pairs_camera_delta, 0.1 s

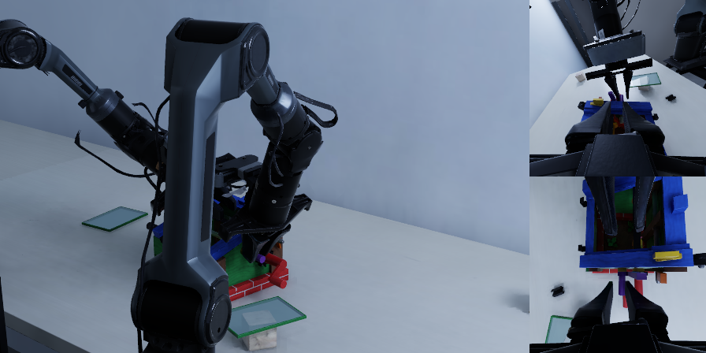R -15 110 1264, -24 77 60, 75 -25 62, 21. L -66 45 1307, 69 51 -51, -72 48 -50, 22. Camera 577, 0 -95 -31

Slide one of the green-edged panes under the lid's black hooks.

R: position x=+10 y=-17 z=-24 rotation rx=-1.6 ry=+4.5 rz=+0.9 grip=+1 | L: grip=+1
